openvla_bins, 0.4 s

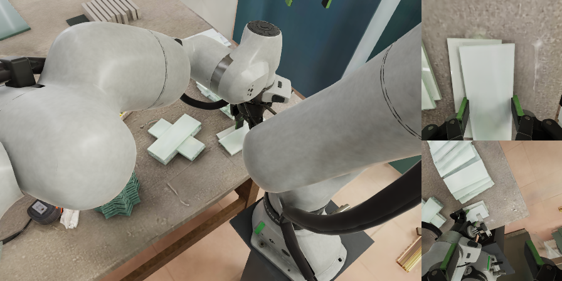R 225 -318 720, -14 65 75, 97 -4 22, 91. L 104 -19 881, -1 60 80, 59 65 -48, 61. Camera 710, 1 -59 -80

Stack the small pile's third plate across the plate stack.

128 128 128 128 128 128 255 128 124 123 128 127 129 59
